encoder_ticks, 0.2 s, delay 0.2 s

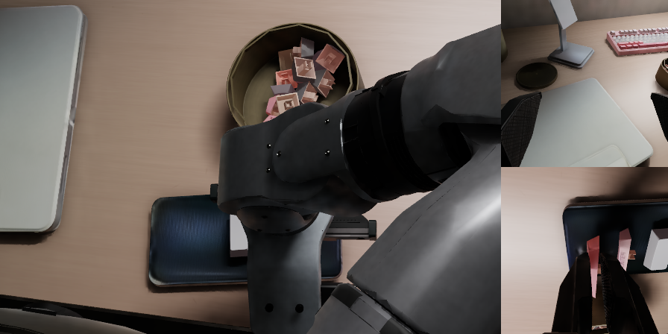R joints -93 -49 113 -33 -24 3 51, 175 -71 40, 5 6 -100, -12 99 5, 7. L joints 15 18 73 -38 -20 46 -82, 169 279 190, 90 -36 -26, -36 -93 3, 82. Camera 20 -212 708, 28 27 -92, 17 -96 -23
986,1485,3336,1678,1772,2086,2623,7,2216,2256,2878,1612,1817,2570,1112,82

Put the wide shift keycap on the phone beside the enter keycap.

1010,1501,3350,1686,1750,2100,2615,0,2216,2256,2878,1612,1817,2570,1112,82
